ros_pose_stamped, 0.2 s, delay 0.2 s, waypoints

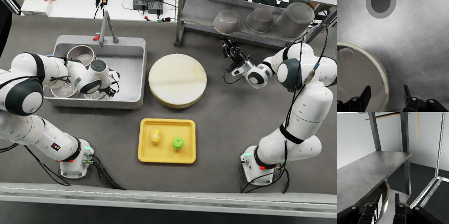R 642 -308 244, 65 69 32, -75 65 11, 26. L 355 403 58, 5 17 -98, -34 -92 -18, 58. Camera -190 7 1220, 35 0 -94, 4 -100 1
right_pose: {position: {x: 0.6424, y: -0.3078, z: 0.2435}, orientation: {x: -0.199, y: 0.547, z: 0.365, w: 0.727}}
right_gripper: {position: 0.0259}
left_pose: {position: {x: 0.3546, y: 0.4032, z: 0.0578}, orientation: {x: -0.981, y: 0.173, z: -0.010, w: 0.090}}
left_gripper: {position: 0.0585}

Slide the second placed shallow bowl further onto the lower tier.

right_pose: {position: {x: 0.6114, y: -0.2990, z: 0.2904}, orientation: {x: -0.239, y: 0.612, z: 0.277, w: 0.701}}
right_gripper: {position: 0.0261}
left_pose: {position: {x: 0.3617, y: 0.4065, z: 0.0537}, orientation: {x: -0.979, y: 0.173, z: -0.016, w: 0.104}}
left_gripper: {position: 0.0579}
